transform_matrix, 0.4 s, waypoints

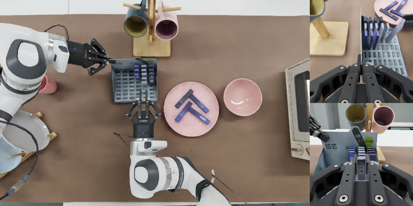R 560 38 119, 100 0 -8, 0 -100 1, 18. L 682 155 130, 1 -77 -63, -100 -1 0, 3. Camera 439 -1 854, 12 0 -99, -1 -100 0
right matrix: 0.084 0.004 0.996 0.560 0.009 -1.000 0.003 0.038 0.996 0.009 -0.084 0.119; gripper: 0.018
left matrix: 0.005 -1.000 0.008 0.682 -0.634 -0.010 -0.773 0.155 0.773 -0.001 -0.634 0.130; gripper: 0.003

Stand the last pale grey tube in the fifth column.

right matrix: 0.111 0.024 0.993 0.563 0.011 -1.000 0.023 0.034 0.994 0.008 -0.112 0.116; gripper: 0.000
left matrix: 0.010 -1.000 -0.001 0.682 -0.642 -0.006 -0.766 0.160 0.766 0.009 -0.642 0.127; gripper: 0.000
